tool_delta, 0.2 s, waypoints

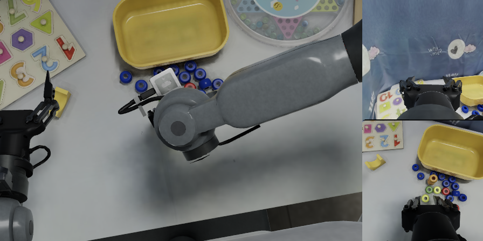R -31 1027 214, -14 96 25, 87 0 50, 41. L -285 868 243, -4 28 96, 100 1 3, 89. Camera 1080, 0 98 18, 100 0 0

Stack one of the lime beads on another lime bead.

R488496526500497500499
